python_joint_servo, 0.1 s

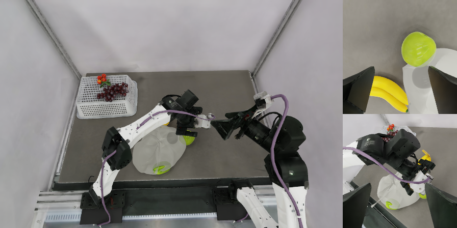R joints 4 42 71 -39 -35 19, 204 -187 409, 77 63 -14, 52 -74 -43, 87. L joints -51 125 118 -57 17 54, 310 -102 144, 3 -51 -86, -95 26 -19, 86. Camera -90 -1 969, 49 -2 -87, -3 -100 1
right.servo_j([0.064, 0.729, 1.247, -0.679, -0.615, 0.333])
right.gripper.move(0.087)
left.servo_j([-0.885, 2.178, 2.058, -0.996, 0.298, 0.948])
left.gripper.move(0.086)

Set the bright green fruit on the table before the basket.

left.servo_j([-0.894, 2.176, 2.031, -1.012, 0.336, 0.961])
